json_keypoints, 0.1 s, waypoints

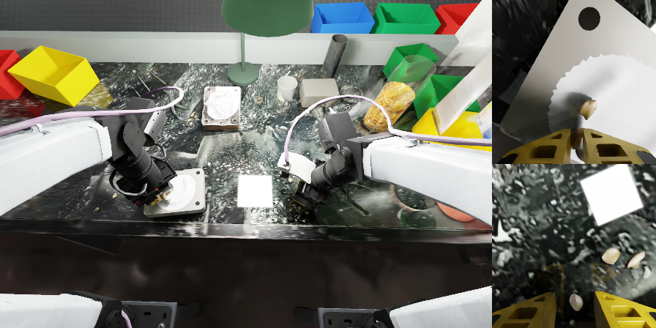R 291 -128 14, 11 33 -94, 93 -37 -2, 25. L 254 205 57, -1 0 -100, 68 -74 -1, 7. Camera 56 -1 559, 49 2 -87, 3 -100 -1
{"right": {"points": [277.5, -167.3, 126.0, 270.0, -119.3, 14.0, 311.7, -135.8, 13.2]}, "left": {"points": [255.1, 204.8, 177.0, 263.1, 194.5, 56.9, 244.7, 214.5, 57.1]}}

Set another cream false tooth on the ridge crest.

{"right": {"points": [278.4, -167.5, 126.6, 281.6, -123.9, 14.4, 301.3, -131.3, 14.0]}, "left": {"points": [254.8, 205.3, 177.4, 269.1, 188.5, 57.3, 237.7, 221.7, 57.6]}}
